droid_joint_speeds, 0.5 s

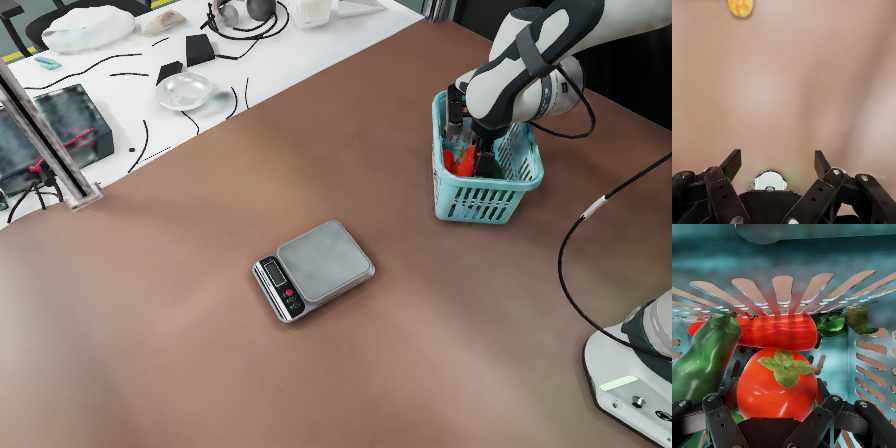R joints -7 16 -11 -142 8 158 -66, 452 -676 43, 0 0 -100, 63 -77 0, 88. L joints -4 -5 5 -94 -1 83 -9, 496 547 479, -10 -2 -99, 19 -98 0, 88. Camera 149 2 739, 45 -40 -80, -66 -75 0

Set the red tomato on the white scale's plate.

[-0.02, 0.00, 0.02, 0.00, -0.01, 0.00, 0.01, 0.01, 0.00, 0.00, 0.00, 0.00, 0.00, 0.00, 0.00, 0.00]
